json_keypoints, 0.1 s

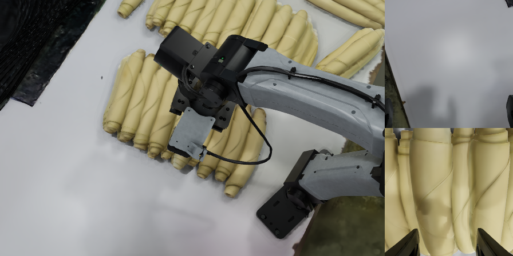R 245 -162 89, 19 10 -98, 85 47 21, 51. L 276 277 296, 45 0 -89, 3 -100 2, 98. Camera 61 9 796, 22 -20 -95, -66 -75 0
{"right": {"points": [222.0, -173.4, 205.9, 214.5, -178.4, 81.1, 275.2, -144.7, 96.3]}, "left": {"points": [222.0, 277.3, 403.1, 277.3, 217.6, 296.9, 274.0, 335.8, 294.7]}}

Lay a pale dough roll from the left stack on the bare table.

{"right": {"points": [217.2, -172.4, 200.5, 204.1, -179.4, 76.2, 264.7, -144.6, 88.1]}}
